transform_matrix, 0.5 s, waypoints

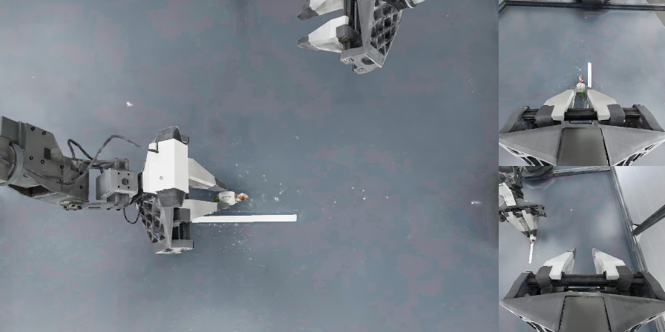R 226 -85 143, 6 76 -65, 100 -8 -1, 35. L 27 36 38, 4 -82 -57, -100 -5 1, 19. Camera -156 -4 795, 29 -1 -96, -2 -100 0
right matrix: 0.060 0.996 0.058 0.226 0.648 -0.083 0.757 -0.085 0.760 -0.008 -0.650 0.143; gripper: 0.035
left matrix: 0.036 -0.999 0.040 0.027 -0.574 -0.054 -0.817 0.036 0.818 0.006 -0.575 0.038; gripper: 0.019

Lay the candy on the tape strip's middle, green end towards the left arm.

right matrix: 0.060 0.996 0.059 0.226 0.648 -0.084 0.757 -0.084 0.760 -0.007 -0.650 0.143; gripper: 0.036
left matrix: -0.020 -0.999 -0.025 0.010 -0.580 0.032 -0.814 0.018 0.815 -0.002 -0.580 0.033; gripper: 0.008
